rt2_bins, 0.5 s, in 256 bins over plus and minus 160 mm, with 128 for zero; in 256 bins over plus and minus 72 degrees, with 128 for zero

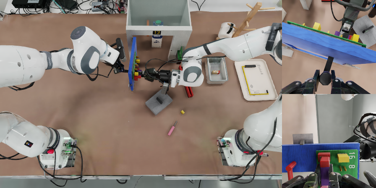R 361 37 184, 11 99 0, -1 0 100, 17. L 380 139 210, 8 -38 -92, -97 -23 1, 23. Camera -89 21 1043, 35 1 -94, 0 -100 -1

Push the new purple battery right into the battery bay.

0 129 128 127 127 127 131 254 128 128 128 128 128 128 255
